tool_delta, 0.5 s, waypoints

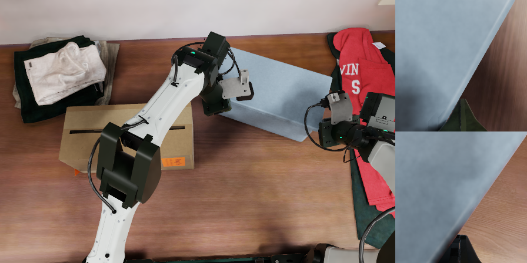R 328 704 302, -17 82 55, 97 4 24, 0. L 59 692 355, 38 93 5, 15 -1 -99, 0. Camera 798, -2 93 38, 100 2 0

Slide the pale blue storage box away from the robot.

R497500493494499507500 L499493504499501507500
